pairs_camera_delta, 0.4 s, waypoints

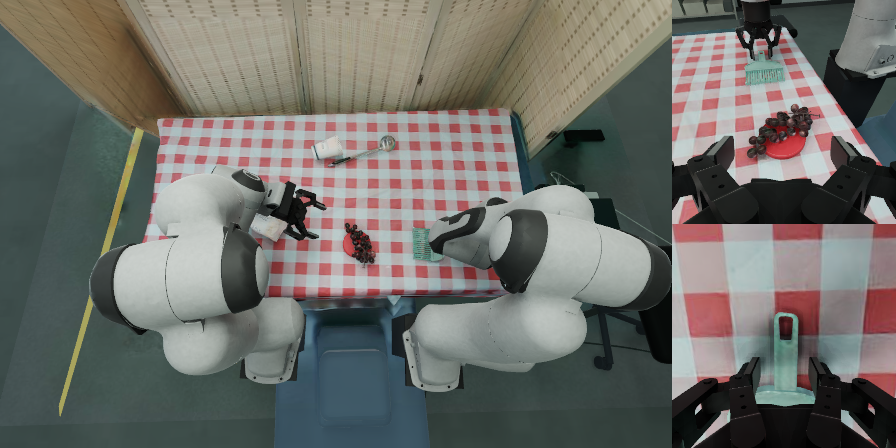R 401 68 1126, 0 32 95, -5 95 -32, 44. L -49 -5 1002, 82 36 44, -23 92 -31, 85. Camera 1110, 0 -32 -95

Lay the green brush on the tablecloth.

R: position x=+14 y=-28 z=-63 rotation rx=-0.3 ry=+0.3 rz=+0.6 grip=+13 | L: grip=+1
